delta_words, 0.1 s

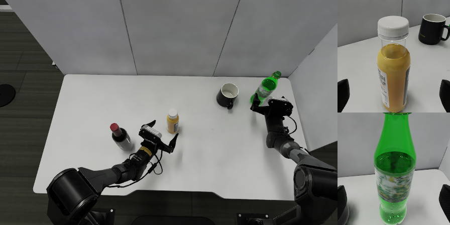R 412 777 421, 16 29 95, 99 0 -16, 101. L -25 802 291, 49 37 79, 85 1 -53, 101. Camera 942, -1 91 42, 100 1 0

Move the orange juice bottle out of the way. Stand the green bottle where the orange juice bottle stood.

R right 0 L tipaway 0
